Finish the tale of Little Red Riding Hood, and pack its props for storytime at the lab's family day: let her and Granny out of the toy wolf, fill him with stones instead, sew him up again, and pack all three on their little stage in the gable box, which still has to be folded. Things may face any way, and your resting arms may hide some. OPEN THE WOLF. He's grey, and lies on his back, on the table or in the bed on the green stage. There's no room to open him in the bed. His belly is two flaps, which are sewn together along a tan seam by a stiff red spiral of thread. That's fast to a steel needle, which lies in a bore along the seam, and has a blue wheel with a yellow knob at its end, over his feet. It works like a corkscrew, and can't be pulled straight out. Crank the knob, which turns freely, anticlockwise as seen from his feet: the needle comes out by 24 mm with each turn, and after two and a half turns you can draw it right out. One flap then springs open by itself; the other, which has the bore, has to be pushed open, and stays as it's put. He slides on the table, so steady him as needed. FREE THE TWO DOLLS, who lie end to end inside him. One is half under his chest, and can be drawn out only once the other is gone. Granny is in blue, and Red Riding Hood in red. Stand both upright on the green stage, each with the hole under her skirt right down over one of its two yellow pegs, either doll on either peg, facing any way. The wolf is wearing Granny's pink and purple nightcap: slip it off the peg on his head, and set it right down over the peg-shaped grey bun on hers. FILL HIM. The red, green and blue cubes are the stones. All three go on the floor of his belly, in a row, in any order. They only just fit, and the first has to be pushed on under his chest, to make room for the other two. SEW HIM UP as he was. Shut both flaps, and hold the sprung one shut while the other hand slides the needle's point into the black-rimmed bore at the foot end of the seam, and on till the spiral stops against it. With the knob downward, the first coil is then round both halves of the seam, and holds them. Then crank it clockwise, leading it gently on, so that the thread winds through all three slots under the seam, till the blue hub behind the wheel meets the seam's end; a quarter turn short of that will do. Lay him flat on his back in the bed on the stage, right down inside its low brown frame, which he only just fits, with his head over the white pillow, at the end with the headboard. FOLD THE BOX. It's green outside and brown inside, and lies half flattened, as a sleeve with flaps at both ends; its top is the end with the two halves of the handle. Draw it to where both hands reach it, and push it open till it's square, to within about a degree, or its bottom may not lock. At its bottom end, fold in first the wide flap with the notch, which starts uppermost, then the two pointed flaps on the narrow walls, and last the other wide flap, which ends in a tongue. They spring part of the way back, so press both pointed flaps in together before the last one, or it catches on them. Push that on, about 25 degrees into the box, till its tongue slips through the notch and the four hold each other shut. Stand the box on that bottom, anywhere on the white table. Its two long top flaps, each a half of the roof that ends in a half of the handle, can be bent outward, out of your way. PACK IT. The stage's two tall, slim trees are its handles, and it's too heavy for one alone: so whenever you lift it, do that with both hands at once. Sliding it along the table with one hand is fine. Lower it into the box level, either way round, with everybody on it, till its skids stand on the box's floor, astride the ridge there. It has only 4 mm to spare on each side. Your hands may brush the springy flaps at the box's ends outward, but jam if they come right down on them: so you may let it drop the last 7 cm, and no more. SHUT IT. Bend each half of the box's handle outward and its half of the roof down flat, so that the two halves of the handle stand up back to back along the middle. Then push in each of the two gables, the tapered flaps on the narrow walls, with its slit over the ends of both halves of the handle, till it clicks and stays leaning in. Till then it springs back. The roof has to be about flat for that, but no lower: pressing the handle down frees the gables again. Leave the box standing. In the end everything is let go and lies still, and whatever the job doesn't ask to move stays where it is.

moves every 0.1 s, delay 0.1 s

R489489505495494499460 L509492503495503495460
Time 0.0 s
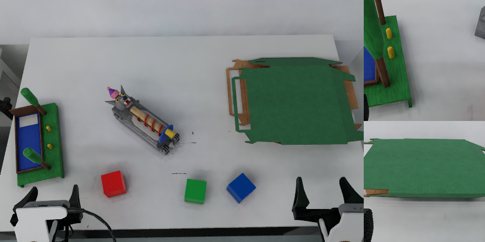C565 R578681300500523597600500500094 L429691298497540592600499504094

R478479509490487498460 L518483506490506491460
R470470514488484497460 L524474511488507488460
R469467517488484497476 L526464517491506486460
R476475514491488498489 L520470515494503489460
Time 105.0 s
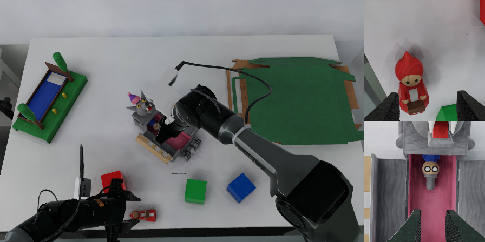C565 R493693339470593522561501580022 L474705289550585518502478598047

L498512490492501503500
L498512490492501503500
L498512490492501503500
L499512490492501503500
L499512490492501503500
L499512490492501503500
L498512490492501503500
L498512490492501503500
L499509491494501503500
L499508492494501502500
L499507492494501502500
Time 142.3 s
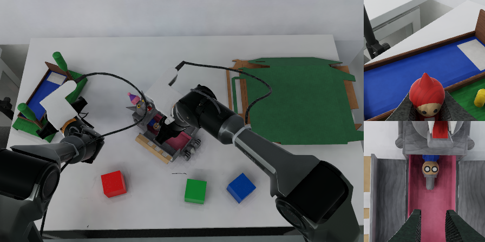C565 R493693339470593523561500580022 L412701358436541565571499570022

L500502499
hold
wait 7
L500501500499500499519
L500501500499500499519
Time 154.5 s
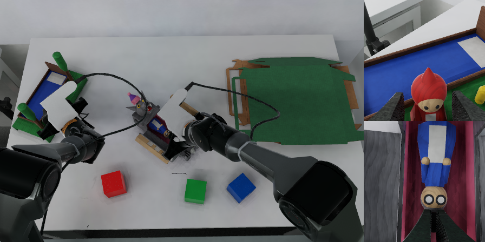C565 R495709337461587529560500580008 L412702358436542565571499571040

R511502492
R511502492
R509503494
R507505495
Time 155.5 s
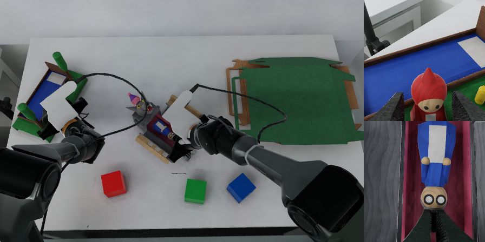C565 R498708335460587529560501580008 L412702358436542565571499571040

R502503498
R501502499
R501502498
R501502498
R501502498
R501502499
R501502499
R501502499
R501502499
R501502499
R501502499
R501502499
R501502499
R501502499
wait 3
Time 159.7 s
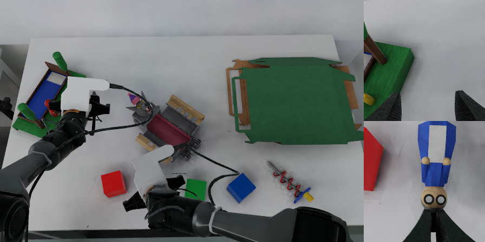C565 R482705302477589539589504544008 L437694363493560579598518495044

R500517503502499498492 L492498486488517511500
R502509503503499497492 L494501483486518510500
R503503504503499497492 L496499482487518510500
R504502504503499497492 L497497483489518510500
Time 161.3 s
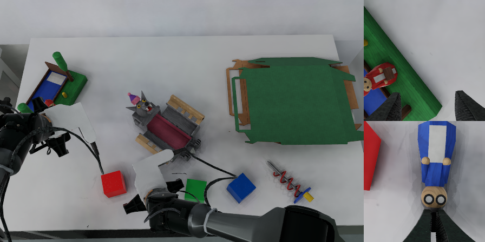C565 R481710302476589539589505544008 L423692337491591541539541418044

R504501504503499497492 L485512458477509513500
R504501504503499497492 L484512456476509514500
R504501503503500497492 L483512455476508515500
R504502503502500497492 L482512454475508515500
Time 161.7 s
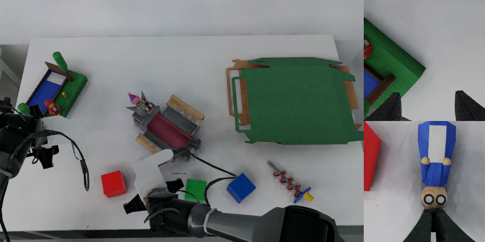C565 R481710302476589539589504545008 L417691328479593529522533408044

R504502503502500497492 L488512462479504510500
R504502503502499497492 L488511463480503509500
R504501503502499497492 L488510464480503509500
R504501503502499497492 L488510462480503509500
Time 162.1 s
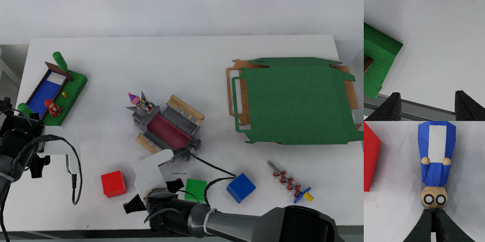C565 R481710302476589540589505545008 L413692322468593520509524403044

R504501503502500497492 L491510467482501507500
R504501503502500497492 L491510468483500506500
R504501503502500497492 L492510469483500506500
R504501503502499497492 L491510468483500506500
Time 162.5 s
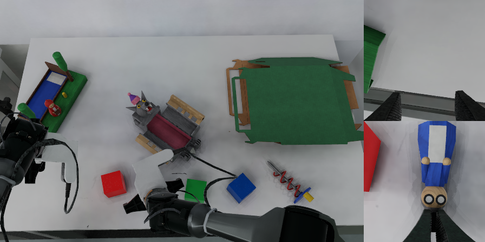C565 R481710302476589540589505545008 L410692318462591516502518402044

R504501503502499497492 L491509468483499506500
R504501503502499497492 L491509469483499506500
R504501503502500497492 L491509469483499507500
R504501503502500497492 L492509469483498506500
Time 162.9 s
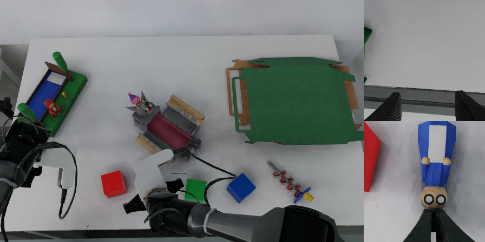C565 R481710302476589540589505545008 L409692316459590514497514401044

R504501503502500497492 L493508471485497505500
R504501503502499497492 L494507473486496504500
R504501503502499497492 L495507475487496503500
R504501503502499497492 L495508475487495503500
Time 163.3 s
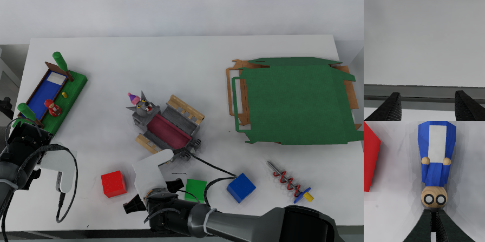C565 R481710302476589540589504545008 L408692315456589513494511401044

R504501503502500497492 L494508475487495503500
R504501503502500497492 L495508475487495503500
R504501503502500497492 L495508475487495502500
R504501503502500497492 L495508475487495502500
R504501503502499497492 L495508475487495502500
R503500502 L495508475487495502500
R502500501 L495508475487494502500
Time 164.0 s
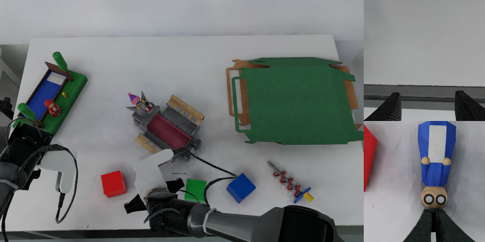C565 R481710302477589540589503545008 L408692314456589512494510401044

R502500501 L495507478488495502500
R502500502 L496507480489495502500
R502500501 L496506480490496502500
R502500501 L496507480490495502500
R502500502 L496507480490495502500
R502500501 L496506481490495502500
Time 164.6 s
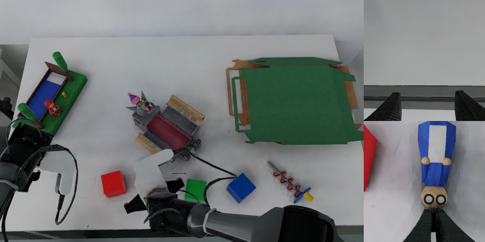C565 R481710302477589540589503545008 L408692313456589510494509401044

R502500501 L496506481490495502500
R502500502 L496506481490495502500
R502500501 L496506481490495502500
R502500501 L496506481490495502500
R502500502 L497505484491496502500
R502500501 L498503488493497501500
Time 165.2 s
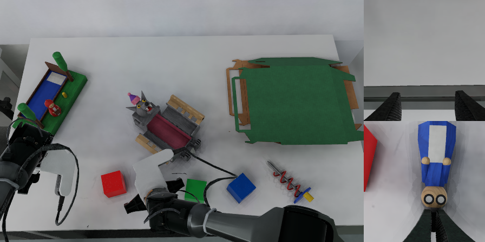C565 R481710302477589540589503545008 L407693311455589506496505400044

R502500501 L499502492496498501500
R502500501 L499501494497499500500
R502500501 L499501495
R502500502 L499501495
R502500501501500499514 L500501495
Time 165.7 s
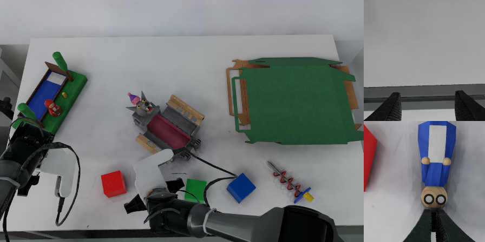C565 R481710302477589540589503545008 L407693310454589503497502400044

R501500501501500499506 L500501495
L499501495
L499501495
L499501495
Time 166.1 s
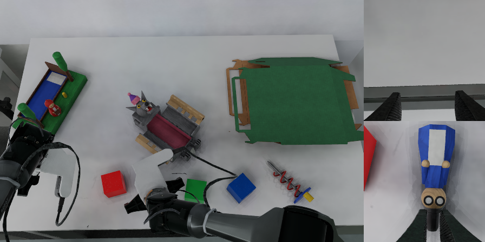C565 R481710302477588541589502546014 L407693310454589503497502400045

L500501495
L500501495
R500500500500501500514 L500501496
R500500500500501500514 L499501496
R500500500500500500507 L499501496
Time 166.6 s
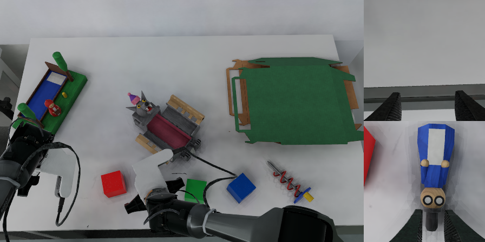C565 R481710302478588541589501546024 L407693310454589503498502400045

L499501496
L500501496
L500501496
R502492497 L509495507502504500500
R503485494 L519489518505508500500
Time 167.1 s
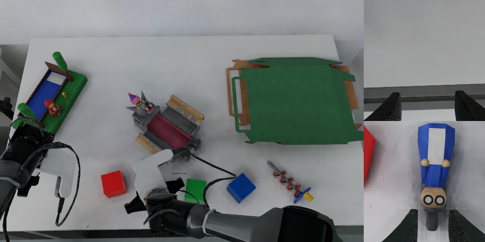C565 R481710302478588541589501545027 L407694309454589502497501400045

R505478491 L526484528509511499500
R503482492 L519485523508508499500
R510482494499499501540 L522486521508509499500
R518481495499498500540 L528486523508512499500
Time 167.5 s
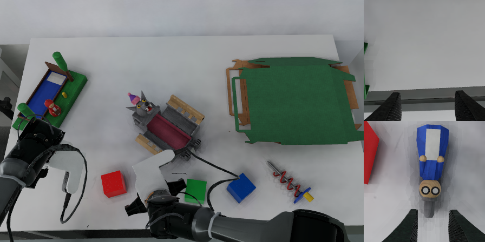C565 R483705301478588542589500546035 L414691315455589511487506401045

R524479495498497500525 L535484528510514498500
R520487497498499499506 L525487522508510499500
R525491498498498499509 L528489519507511499500
R531493499497497499509 L534492517506513499500
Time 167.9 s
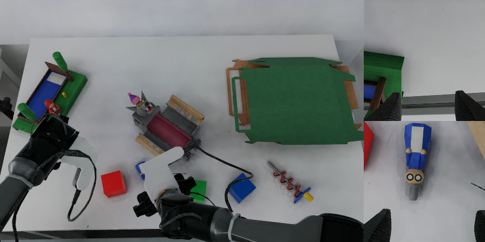C565 R489699299477589541588500548069 L423688321459588522475512404045

R537492500497496498500 L542493519506516498500
R525495500498497499500 L530494515506511498500
R525497499498497499500 L532495511505512499500
R531499498497496499500 L537497509504514499500
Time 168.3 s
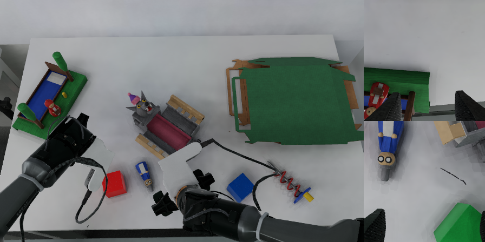C565 R499695300478590539586499551075 L433687324463588529461514409045

R538499499496496499500 L544498508504516499500
R525500499497497500500 L532497508504511498500
R524501499497497500500 L533498505504511498500
R529501498497496500500 L538499502503514498500
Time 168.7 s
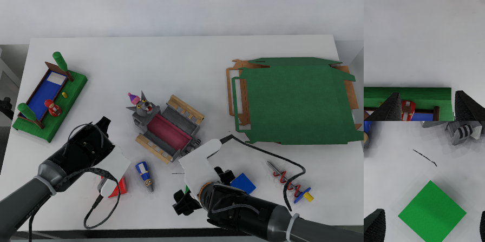C565 R510693300478591536584499554075 L444689324468588535448514416045

R537501499497495500500 L545500500503516498500
R539503498497495500500 L546502497502517498500
R539505499497495499500 L545503494502517499500
R538506499497495499500 L544504493502517499500
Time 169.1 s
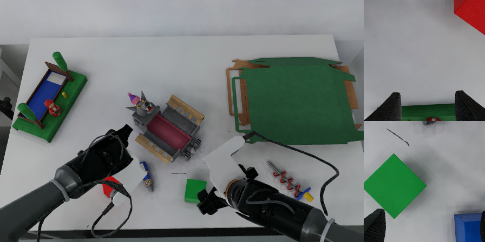C565 R523691300477591534582499558075 L456691322474588539435513426045

R538510498497495499500 L540507489501516500500
R538515498496495499500 L537511486500516501500
R537518498496495499500 L534513483499515502500
R521514498497496500500 L528516481498514504500
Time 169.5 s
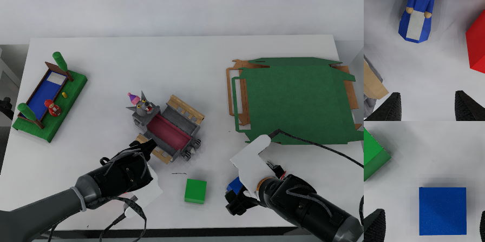C565 R538693300478592531578498562075 L469695317480589542422511439045

R506510499497498502500 L522517481498513504500
R496507500498500503500 L516516484499511504500
R494507500498501503500 L513513487499509503500
R494507500498502502500 L510508490500506502500
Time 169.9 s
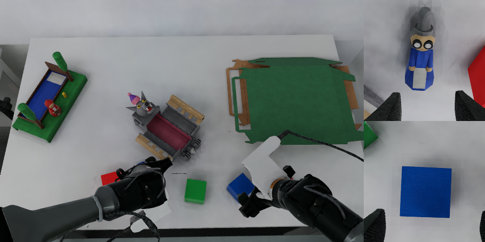C565 R543694299478593530576498565075 L475701311480589541413503450045

R494506501498502502500 L507508495500505501500
R494506501498501503500 L504507498500503501500
R494506502498501502500 L503507500500503500500
R494506502498501502500 L503507500
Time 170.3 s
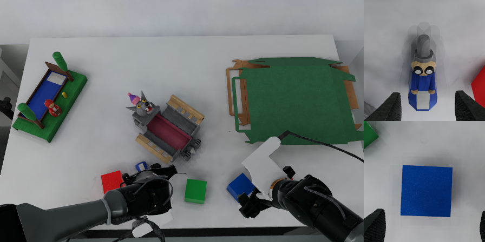C565 R543694299478593529576498565075 L477705309480589541411500455045

R494506501498502503500 L503506500501503500500
R494506501498502503500 L502506500
R494506501498502502500 L502505500
R494506501498502502500 L502502500
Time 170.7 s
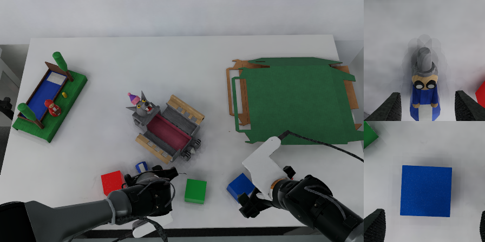C565 R543694299477593530576498565075 L477708309480589541410499457045

R494507501498501502500
R494506501498501502500 L501498499
R494506501498501502500 L501498499
R494507501498501502500 L501497500
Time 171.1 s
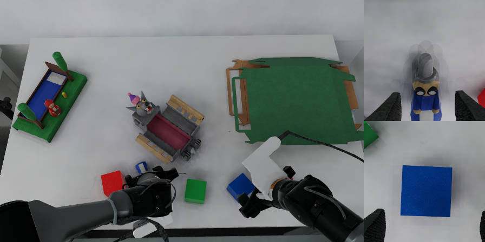C565 R543694299477593530576498565075 L477709309480589541410499457045

R494507501498501502500 L501497500
R494506501498501502500 L501497500
R494506501498501502500 L501497500
R494506501498501502500 L501497500
R494507501498501502500 L501497500
R494506502498501502500 L500497500
R494506501498501502500 L500497500
R495506501498501502500 L500498500
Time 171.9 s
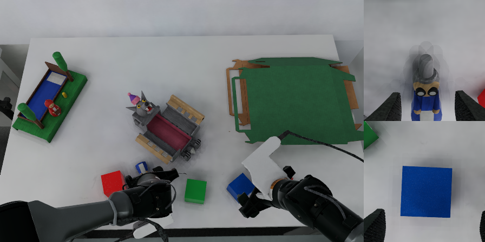C565 R543694299477593530576498565075 L478709309480589542410500457045

R495506501498501502500
R495506501498501502500
R495506501498502502500
R495506502498502502500
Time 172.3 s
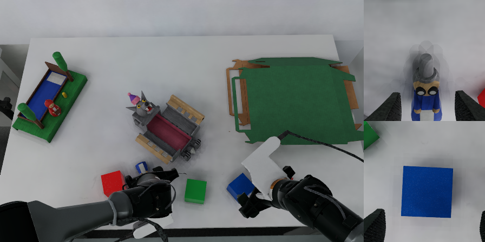C565 R543694299477593530576498565075 L478708309480589542410500457045

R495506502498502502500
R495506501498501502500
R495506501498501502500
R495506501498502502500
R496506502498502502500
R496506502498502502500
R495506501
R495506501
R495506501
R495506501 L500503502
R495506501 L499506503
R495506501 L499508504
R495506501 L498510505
